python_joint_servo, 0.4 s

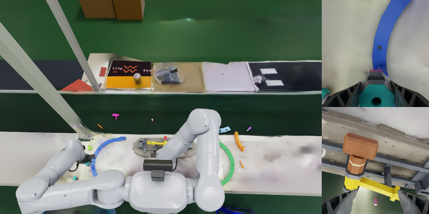R joints 29 -89 -47 -133 -16 33 45, 288 9 145, 49 14 -86, -29 96 -1, 45. L joints 44 17 -8 -110 -115 51 22, 202 480 97, 0 5 -100, 20 -98 -5, 32. Camera -124 -32 1317, 53 4 -85, 3 -100 -2
right.servo_j([0.503, -1.555, -0.825, -2.316, -0.275, 0.576, 0.778])
right.gripper.move(0.045)
left.servo_j([0.768, 0.289, -0.145, -1.915, -2.009, 0.889, 0.390])
left.gripper.move(0.032)

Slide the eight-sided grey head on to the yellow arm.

right.servo_j([0.497, -1.593, -0.902, -2.380, -0.393, 0.728, 0.737])
left.servo_j([0.816, 0.265, -0.226, -1.979, -1.959, 0.920, 0.399])
left.gripper.move(0.000)
